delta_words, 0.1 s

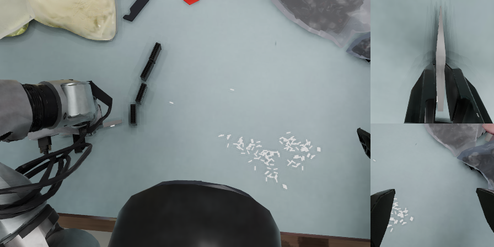R 305 520 95, -25 60 76, 95 1 31, 82. L -186 673 118, -15 99 -3, -19 0 98, 9. Camera 687, 0 98 18, 100 0 0

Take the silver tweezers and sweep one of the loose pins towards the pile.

R right 0 tipaway 0 L right 3 near 16 tipnear 1 ccw 3 close 1
